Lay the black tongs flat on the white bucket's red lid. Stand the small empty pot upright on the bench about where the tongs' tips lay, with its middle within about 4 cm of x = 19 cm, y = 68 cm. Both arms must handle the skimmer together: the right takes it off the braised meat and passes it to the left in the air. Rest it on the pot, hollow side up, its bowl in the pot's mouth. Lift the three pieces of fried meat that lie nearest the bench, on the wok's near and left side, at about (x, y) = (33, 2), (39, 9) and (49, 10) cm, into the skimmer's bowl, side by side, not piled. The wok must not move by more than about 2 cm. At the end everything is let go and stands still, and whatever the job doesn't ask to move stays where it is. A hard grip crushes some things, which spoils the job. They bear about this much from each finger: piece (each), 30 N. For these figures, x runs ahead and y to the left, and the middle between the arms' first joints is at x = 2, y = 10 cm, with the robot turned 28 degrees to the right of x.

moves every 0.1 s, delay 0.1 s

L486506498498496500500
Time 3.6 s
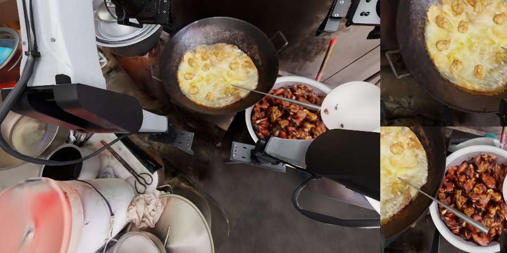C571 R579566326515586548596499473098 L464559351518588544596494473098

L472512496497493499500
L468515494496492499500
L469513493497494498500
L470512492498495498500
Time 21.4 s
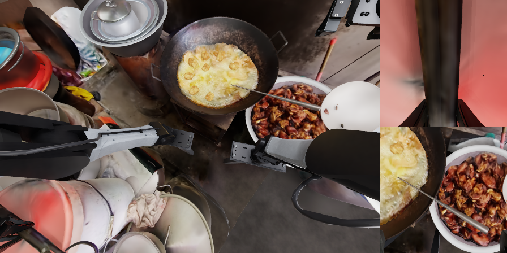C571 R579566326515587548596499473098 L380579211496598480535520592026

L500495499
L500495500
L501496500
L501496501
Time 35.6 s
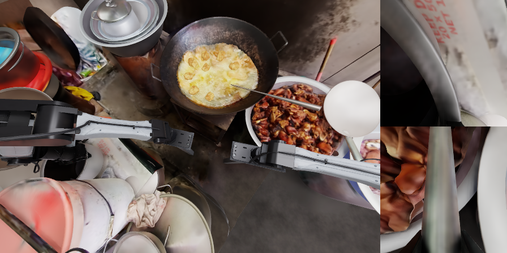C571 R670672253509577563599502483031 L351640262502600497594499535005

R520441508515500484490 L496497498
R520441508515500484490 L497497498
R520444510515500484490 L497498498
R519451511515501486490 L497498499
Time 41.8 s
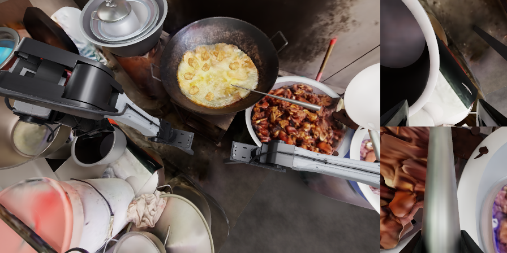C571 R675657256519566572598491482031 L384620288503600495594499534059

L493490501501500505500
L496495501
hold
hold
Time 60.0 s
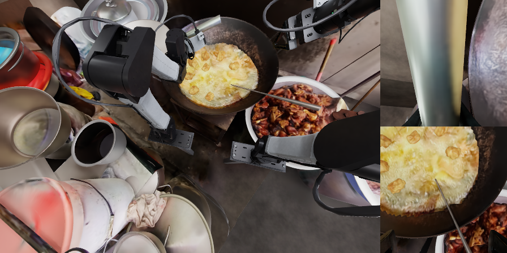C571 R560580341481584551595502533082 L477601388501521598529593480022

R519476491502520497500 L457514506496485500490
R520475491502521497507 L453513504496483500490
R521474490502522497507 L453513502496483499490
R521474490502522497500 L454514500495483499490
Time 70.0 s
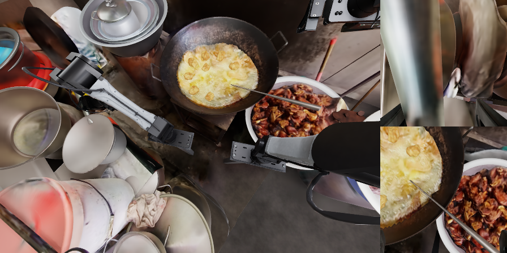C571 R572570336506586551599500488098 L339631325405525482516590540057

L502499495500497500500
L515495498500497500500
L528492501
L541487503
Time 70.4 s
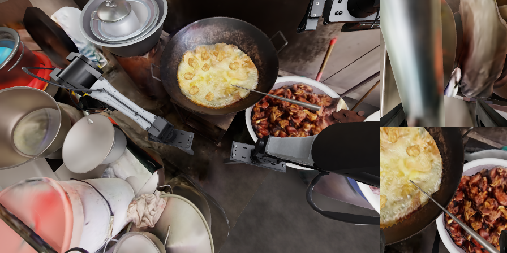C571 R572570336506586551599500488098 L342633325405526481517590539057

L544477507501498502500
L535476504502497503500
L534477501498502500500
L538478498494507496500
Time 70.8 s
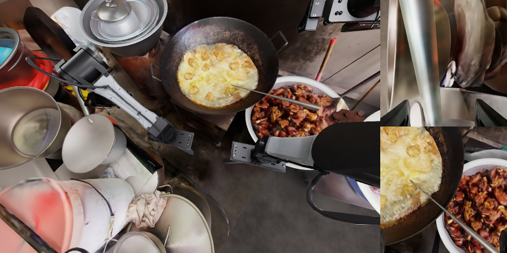C571 R572570336506586551599500488098 L354629328405526483518590539057

L532480499494508496500
L532479505493511495506
L537482507490515492506
L532484507492513494500
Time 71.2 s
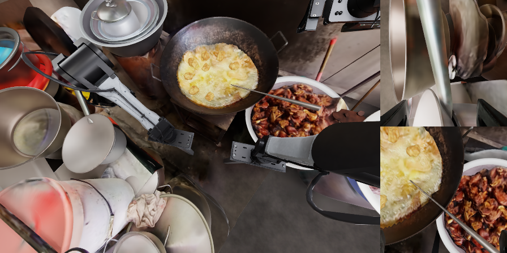C571 R572570336506586551599500488098 L365624327407534489529591529062

L532481508494515495500
L537486507491516493500
L533488506492514494500
L532484510493515495505
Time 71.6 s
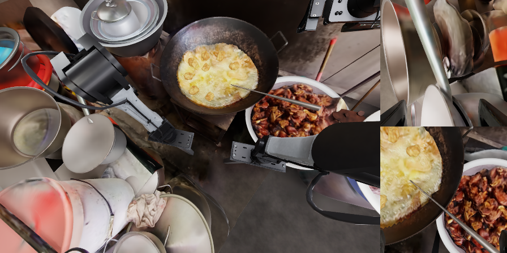C571 R572570336506586551599500488098 L375618329408540499539590517062

L538489509490517492506
L531490507493514495500
L531489511494515495500
L536495511490517492500
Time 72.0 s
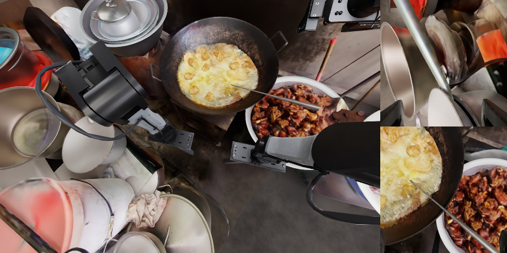C571 R572570336506586551599500488098 L385615331413548508548587503068

L541492516489520491500
L539486520491521492500
L537484525492521492500
L535482527494521492500
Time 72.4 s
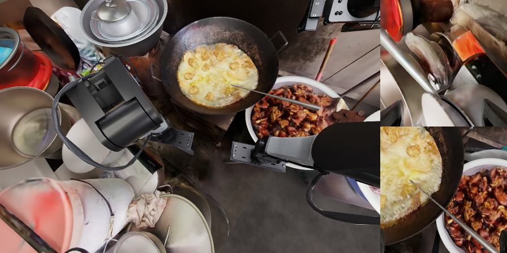C571 R572570336506586551599500488098 L399616334424562516559578478068

L535483528494521492500
L536486528493521492500
L536487529493521491505
L535489529493520491505
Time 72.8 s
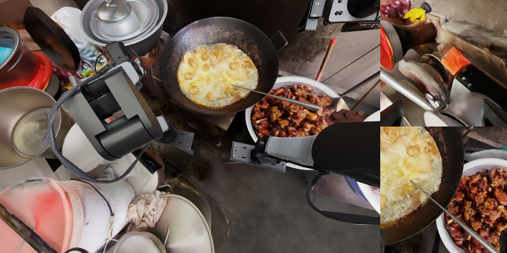C571 R572570336506586551599500488098 L410613341436573523561567457070

L535493529492520490500
L536497529490521489500
L537498529490522489500
L537497530491522489500
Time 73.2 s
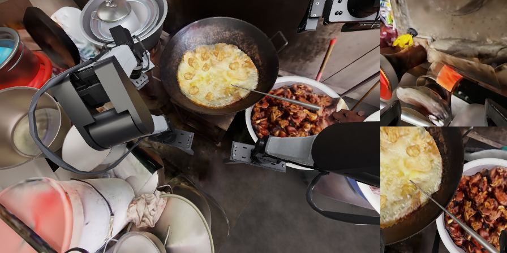C571 R572570336506586551599500488098 L420612349451583525558553438072

L538498529491522489500
L538499528490522488500
L539501528490522488500
L540502528490522488500
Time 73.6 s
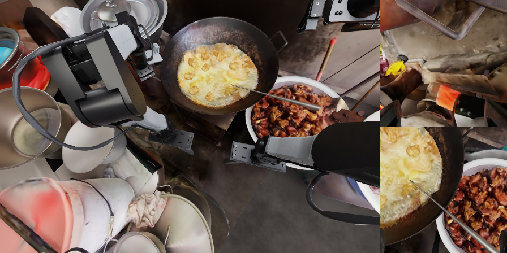C571 R572570336506586551599500488098 L430612358467591523549538422072

L541504527490523488500
L541505527490523487500
L541508527489523487500
L542509526490523487500
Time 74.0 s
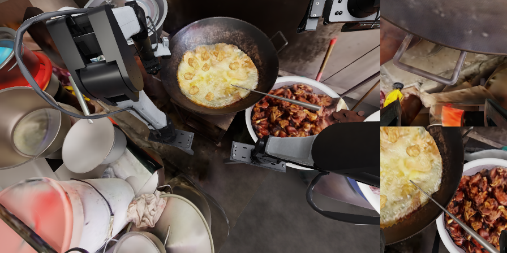C571 R572570336506586551599500488098 L440614367483597516536521409072

L532506518493517490500
L531508516494516491500
L533511518493517490500
L530511516493516491500
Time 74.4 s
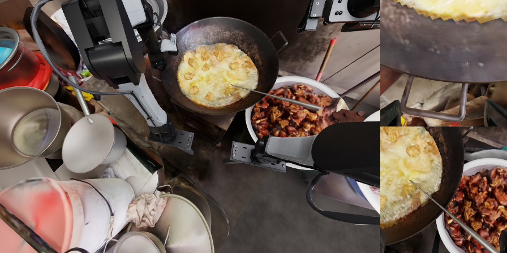C571 R572570336506586551599500488098 L448618375494599510523511403072

L531516514493516491500
L531518515493516491500
L533521517493516491500
L533526515493515491500
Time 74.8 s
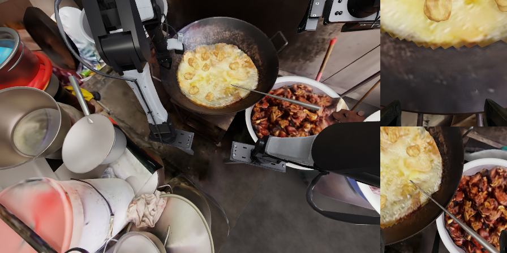C571 R572570336506586551599500488098 L456625381503600501510501400072

L531528514493514491500
L530528512494513492500
L524521508495511493500
L522517506496510494500
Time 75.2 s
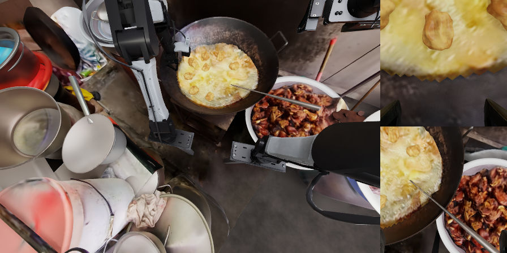C571 R572570336506586551599500488098 L463636386509599494499494400072

L519513507497509494500
L519513505497508495500
L517512503496507495500
L516509501496507496500
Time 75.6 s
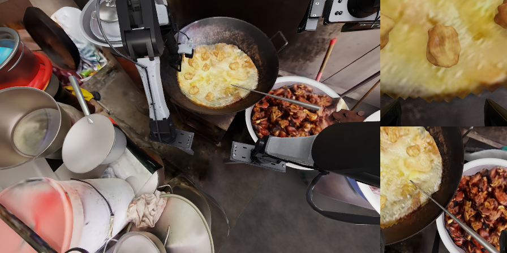C571 R572570336506586551599500488098 L466640389512599491494492401072

L514507501497506496500
L513506501498506496500
L512506500498505496500
L512506500497505497500
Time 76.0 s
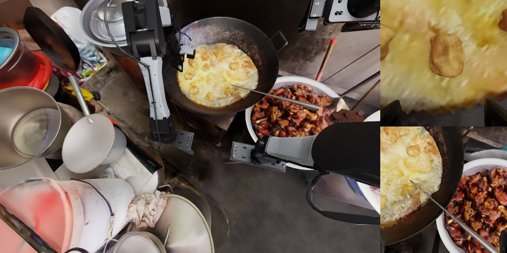C571 R572570336506586551599500488098 L468643391514598489491491401072

L513506499497505497500
L512504499498505497500
L510502497498504497500
L508500497499504497500
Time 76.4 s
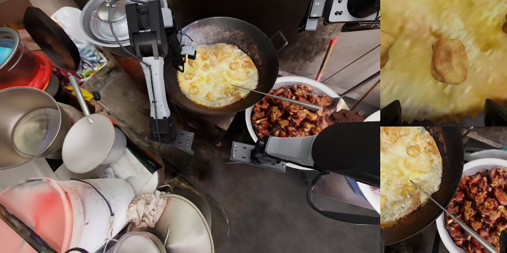C571 R572570336506586551599500488098 L469645392514598488489489401072

L507499497499504498500
L507499496498503498500
L507500496498503498500
L506500498499503498500
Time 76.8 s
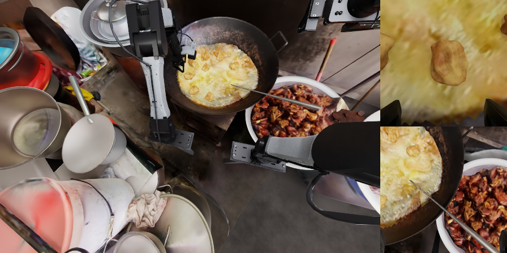C571 R572570336506586551599500488098 L470645391515598487487489401072

L504500498
L502500499
hold
hold
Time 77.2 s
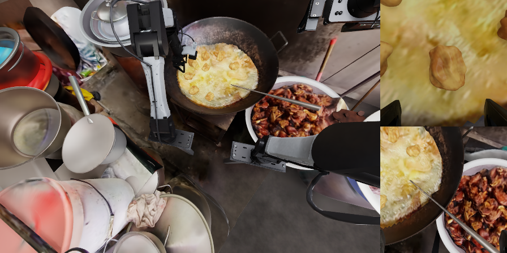C571 R572570336506586551599500488098 L471645391516598486485489402072

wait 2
L500508497501494500500
L501515494503488500500
L502525488502482500500
L502524484502479500500
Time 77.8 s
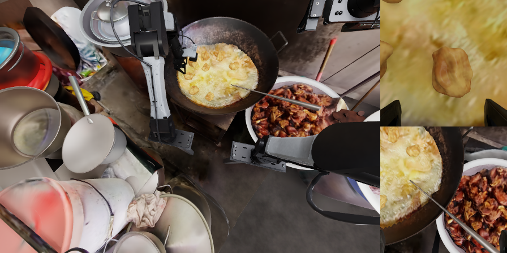C571 R572570336506586551599500488098 L471652390517598489492490401072

L504519491502483500500
L505513495502488500500
L505508500502492500500
L504511496500494500500
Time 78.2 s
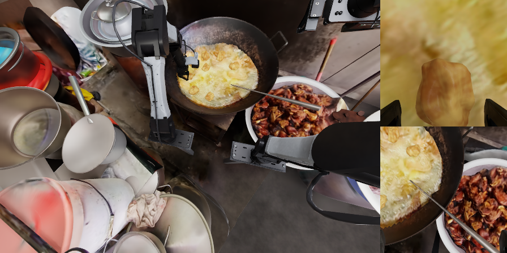C571 R572570336506586551599500488098 L473659389518598494504494400072

L502514494499496500500
L501517492498497500500
L501518490497497500500
L501516490497497500500
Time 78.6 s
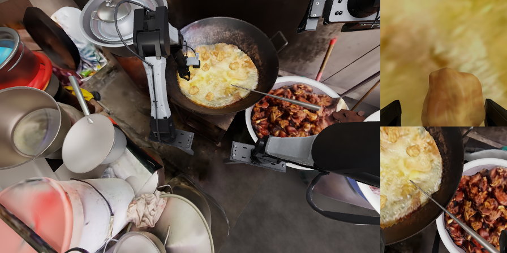C571 R572570336506586551599500488098 L474662390518598496505495400072

L501513491498498500500
L500511491498498500495
L500509491498498500495
L499508491498498500494
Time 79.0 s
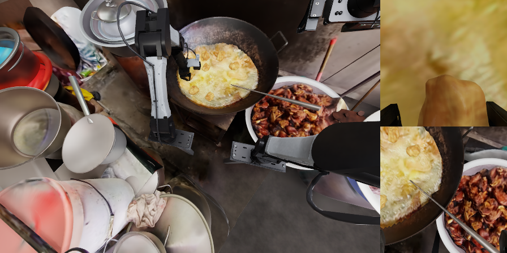C571 R572570336506586551599500488098 L474664390518598496505495400068

L499507491498498500494
L499507491498498501494
L499507492498498501494
L498506492498498501494
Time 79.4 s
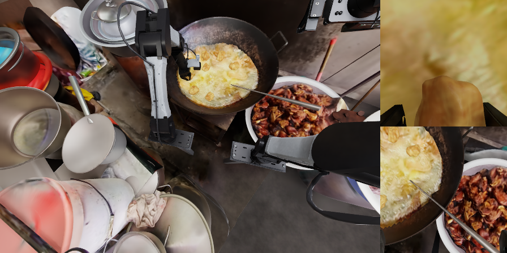C571 R572570336506586551599500488098 L474665389519598495506494400059

L498505494498498501494
L498504495499498501494
L497503496499499501494
L497502496499499501494
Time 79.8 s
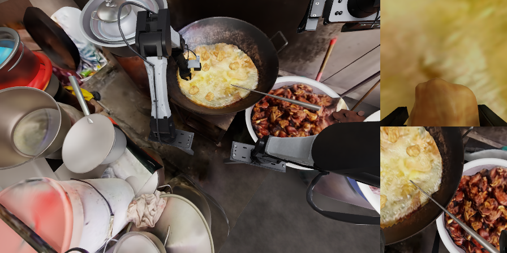C571 R572570336506586551599500488098 L475665388520598496507494400051

L496502496499499502494
L496502496499499502495
L496502496499500502495
L496502496498500502507
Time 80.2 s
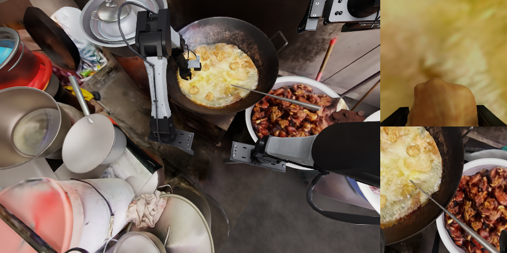C571 R572570336506586551599500488098 L475666388520598496507494400049

L496502496
L496502497
L496502498
L497501498
L497499498
L496495498
L496496498
L496496498
L497496498
L497496498
L497496498
L496496498
L497496498
L497496499
L497479498
L497462498
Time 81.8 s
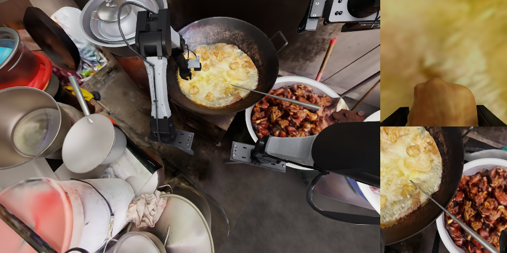C571 R572570336506586551599500488098 L475665387519598493507491401049

L495444502503497500500
L494428511508495499500
L490415512511490497500
L485413509512486497500
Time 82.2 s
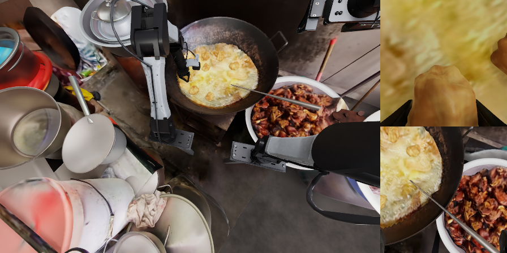C571 R572570336506586551599500488098 L472651381515598487510485402050

L480416502511483497500
L479420497509481497500
L474427491509480498500
L469432487509479498500
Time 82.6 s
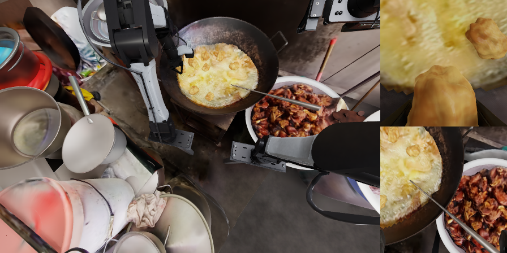C571 R572570336506586551599500488098 L464630376516598492528488405050

L468445485509480498500
L469456486509482498500
L472464484508484498500
L482472491507490498500
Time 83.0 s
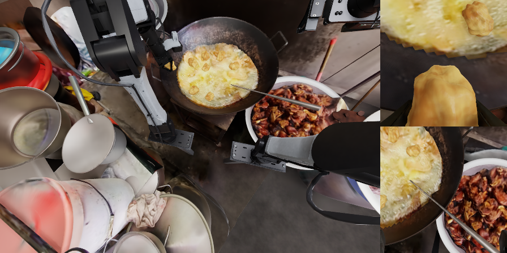C571 R572570336506586551599500488098 L453618367517599496547489413050

L481475491508490498500
L477477488508489498500
L471476482508487498500
L479477491509491499500
